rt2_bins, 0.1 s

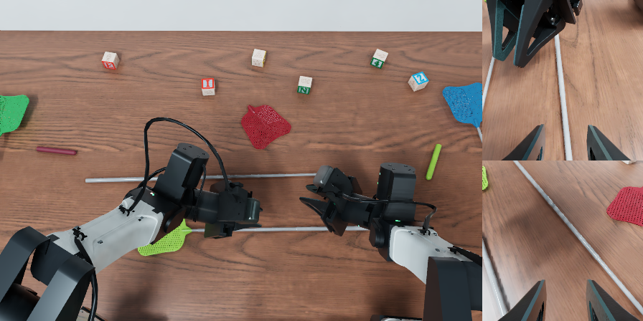R 285 -137 84, 44 76 -47, 87 -49 2, 29. L 231 -28 108, -3 -85 -52, -99 9 -9, 30. Camera 3 -16 893, 41 2 -91, 1 -100 -2

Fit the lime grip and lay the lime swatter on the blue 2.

0 130 121 128 128 128 119 173 128 118 127 125 128 129 172
